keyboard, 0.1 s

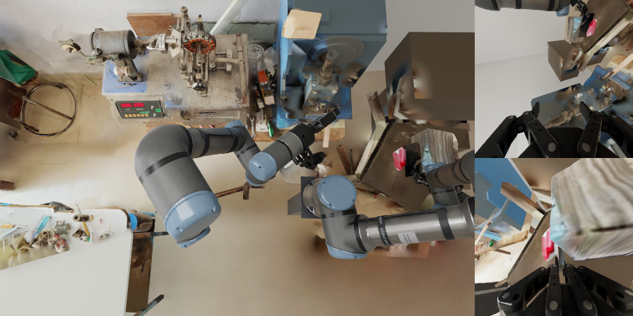R 726 1390 228, -32 72 62, 91 42 -2, 10. L 255 954 343, 73 30 61, -37 93 -1, 87. Camera 1434, -4 98 21, 100 4 0

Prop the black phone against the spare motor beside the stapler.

R> x10
